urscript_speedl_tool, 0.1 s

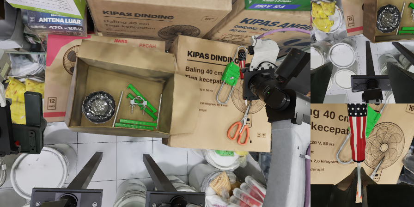R 381 527 108, 20 85 49, 95 -28 11, 5. L -195 387 -2, 3 88 47, 99 3 -11, 87. Camera 701, 17 98 8, 99 -17 0

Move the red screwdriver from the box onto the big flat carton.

speedl(in_tool([-0.017, 0.120, 0.075, -0.14, -0.28, 0.39]), a=5) # right
rq_move(255) # right
speedl(in_tool([0.000, 0.000, 0.000, 0.00, 0.00, 0.00]), a=5) # left
rq_move(0) # left
